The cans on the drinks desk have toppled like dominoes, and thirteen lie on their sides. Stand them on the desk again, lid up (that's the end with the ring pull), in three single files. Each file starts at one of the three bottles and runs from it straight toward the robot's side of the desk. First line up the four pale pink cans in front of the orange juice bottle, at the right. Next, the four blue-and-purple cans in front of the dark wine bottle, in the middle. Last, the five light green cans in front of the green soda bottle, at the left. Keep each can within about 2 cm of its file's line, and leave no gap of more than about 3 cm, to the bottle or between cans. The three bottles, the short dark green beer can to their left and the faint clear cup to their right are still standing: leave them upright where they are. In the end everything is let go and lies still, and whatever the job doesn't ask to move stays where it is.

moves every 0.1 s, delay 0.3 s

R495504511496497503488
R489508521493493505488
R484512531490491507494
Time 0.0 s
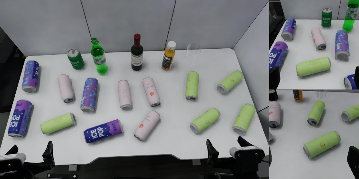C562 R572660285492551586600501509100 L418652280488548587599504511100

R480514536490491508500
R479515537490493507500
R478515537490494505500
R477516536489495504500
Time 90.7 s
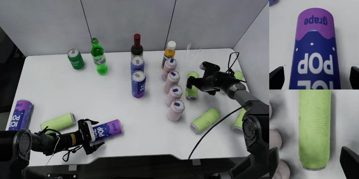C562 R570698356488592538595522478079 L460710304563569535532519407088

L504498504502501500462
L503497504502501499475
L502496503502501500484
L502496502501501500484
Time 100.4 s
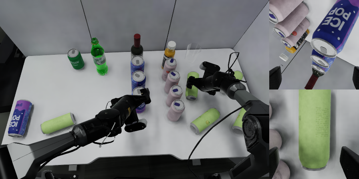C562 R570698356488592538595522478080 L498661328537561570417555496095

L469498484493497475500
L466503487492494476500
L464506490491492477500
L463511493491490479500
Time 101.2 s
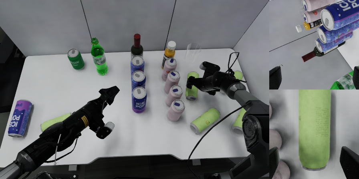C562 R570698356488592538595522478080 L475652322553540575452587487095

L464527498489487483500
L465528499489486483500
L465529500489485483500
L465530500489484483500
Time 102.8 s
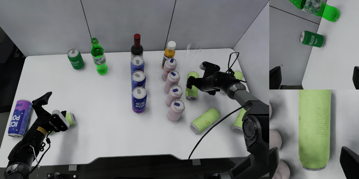C562 R570698356488592538595522478080 L420672324510541591533585458095

L466525491495483473500
L466521490496483473500
L466519489498483473500
L466518488499484474500
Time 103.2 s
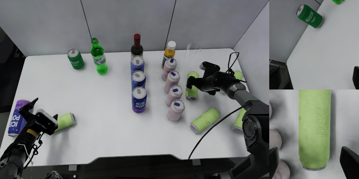C562 R570698356488592538595522478080 L407680322502547588558572461095

L467517487500485474500
L467516486501485473500
L467516486501486473500
L468516485502487473500
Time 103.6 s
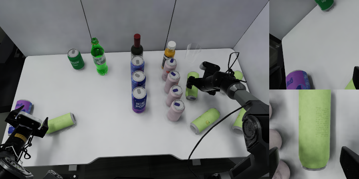C562 R570698356488592538595522478080 L392685317495551586580554472095

L469515484503487473500
L483511490503491479500
L485510491504492480500
L486511491504493480500
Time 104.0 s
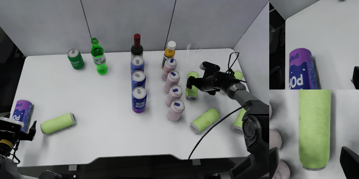C562 R570698356488592538595522478080 L380689313494553585591538483095

L484511490504493480500
L492509494504495484500
L496508496505495485500
L497507497505495486500
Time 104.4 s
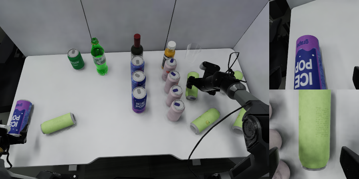C562 R570698356488592538595522478080 L371692308495553584597523492095

L497507496505495486500
L497506497504496487500
L499506497504497487500
L499506498505497487500
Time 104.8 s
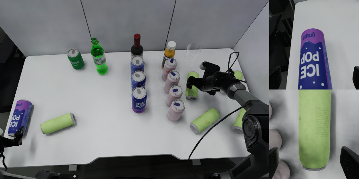C562 R570698356488592538595522478080 L368693306495553585599516495095

L500506498505496487500
L500506498505496488500
L503505499505497489500
L505505501505498491500
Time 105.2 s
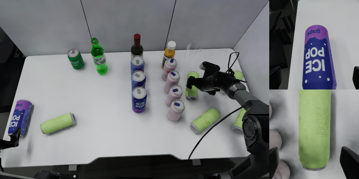C562 R570698356488592538595522478080 L365694305497553584599511497095

L507504502505498491500
L507503502505498492500
L507503502505498492500
L507503502504498492500
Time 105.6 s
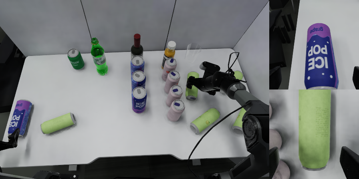C562 R570698356488592538595522478080 L363694304497553585600508499095

L506502502504498493500
L504502501502498495500
L503501501502498497500
hold
